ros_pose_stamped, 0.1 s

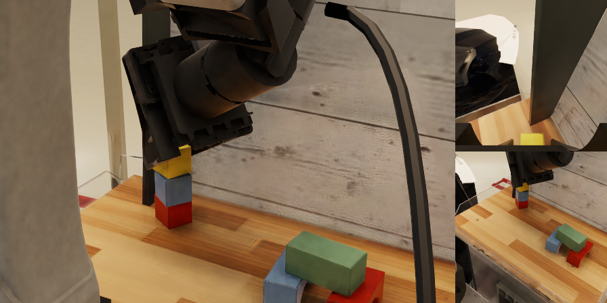R 350 119 78, 35 77 -54, 91 -41 0, 48. Camera -205 -241 390, 80 43 -42, 48 -88 0
pose: {position: {x: 0.3496, y: 0.1192, z: 0.0777}, orientation: {x: -0.736, y: -0.475, z: -0.405, w: 0.260}}
gripper: {position: 0.0477}

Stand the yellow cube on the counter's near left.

pose: {position: {x: 0.3495, y: 0.1192, z: 0.0777}, orientation: {x: -0.736, y: -0.475, z: -0.406, w: 0.260}}
gripper: {position: 0.0031}
